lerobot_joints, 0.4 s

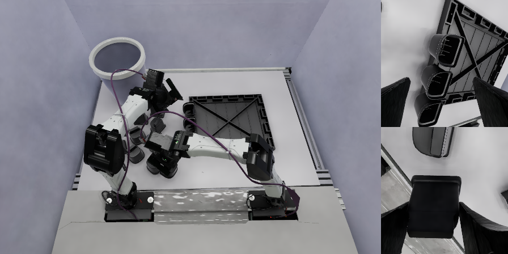R joints 74 117 102 -51 1 16, 125 139 114, 13 37 -92, 85 -52 -9, 63. L joints -20 97 79 -32 5 -50, 400 118 176, 56 -30 -77, 31 -78 54, 86. Camera -169 45 960, 49 0 -87, -2 -100 -1
{"right_j1.pos": 73.7, "right_j2.pos": 117.2, "right_j3.pos": 102.2, "right_j4.pos": -50.8, "right_j5.pos": 1.3, "right_j6.pos": 15.7, "right_grip.pos": 73, "left_j1.pos": -20.2, "left_j2.pos": 97.2, "left_j3.pos": 78.9, "left_j4.pos": -32.2, "left_j5.pos": 5.3, "left_j6.pos": -50.3, "left_grip.pos": 99}

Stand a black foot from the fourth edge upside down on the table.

{"right_j1.pos": 75.0, "right_j2.pos": 127.2, "right_j3.pos": 106.5, "right_j4.pos": -56.0, "right_j5.pos": 2.1, "right_j6.pos": 13.9, "right_grip.pos": 25, "left_j1.pos": -20.2, "left_j2.pos": 99.1, "left_j3.pos": 81.0, "left_j4.pos": -32.9, "left_j5.pos": 3.4, "left_j6.pos": -50.0, "left_grip.pos": 99}
